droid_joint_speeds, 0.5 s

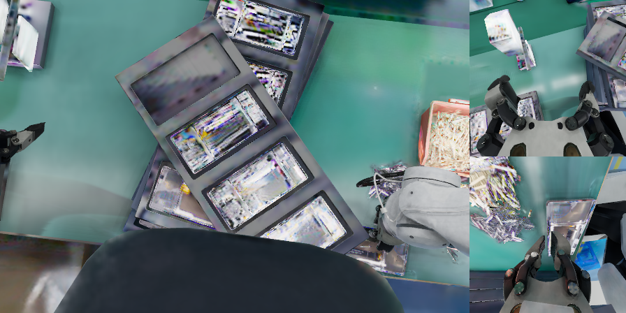R joints 7 -35 -47 -111 147 14 -46, 259 -261 25, -7 1 -100, -99 10 7, 10. L joints 109 -80 -123 -133 53 -30 -62, 356 356 236, 78 -19 -60, -26 -97 -2, 120. Camera 180 -10 1056, 17 2 -99, 11 -99 0

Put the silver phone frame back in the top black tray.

[-0.04, -0.03, 0.00, 0.04, -0.02, -0.01, 0.03, 0.92, 0.00, 0.00, 0.00, 0.00, 0.00, 0.00, 0.00, 0.00]
